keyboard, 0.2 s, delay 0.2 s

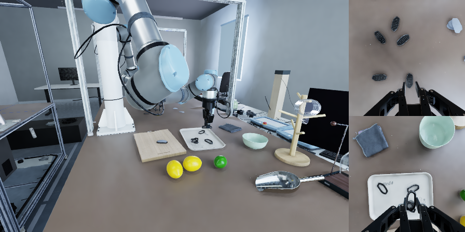R 198 357 926, 0 100 -1, 13 -1 -99, 31. L -158 419 1496, 0 100 0, 100 0 2, 33. Camera 464, 0 31 95, 100 0 0

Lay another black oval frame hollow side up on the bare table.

R> a33 f20 w68 k1 q5 x31
